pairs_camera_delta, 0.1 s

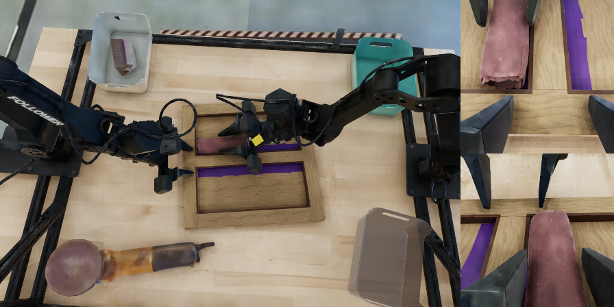R -15 -26 820, -90 21 38, -7 -93 36, 38. L -102 17 807, 71 21 68, 7 93 -36, 55. Camera 795, 1 -36 -93

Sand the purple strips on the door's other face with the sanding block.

R: position x=+5 y=+1 z=+0 rotation rx=+0.0 ry=+0.0 rz=+0.1 grip=-38 | L: position x=-2 y=+0 z=+2 rotation rx=-0.2 ry=-1.0 rz=+0.6 grip=+1
